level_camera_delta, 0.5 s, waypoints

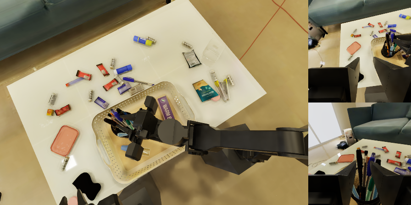R -99 506 71, -93 26 25, 30 16 94, 27. L -170 385 -108, -40 70 59, 89 14 43, 26. Camera 651, 0 97 26, 100 0 0

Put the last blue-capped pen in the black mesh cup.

R511460502490503498501 L500500500500500500501
